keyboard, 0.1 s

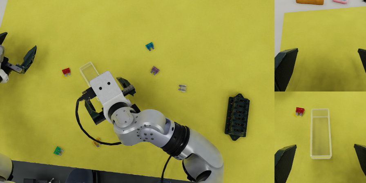R -79 937 209, -38 68 63, 85 -1 52, 80. L -289 947 328, 43 30 85, 90 -6 -43, 80. Camera 992, 0 98 21, 100 0 0

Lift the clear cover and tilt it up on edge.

-
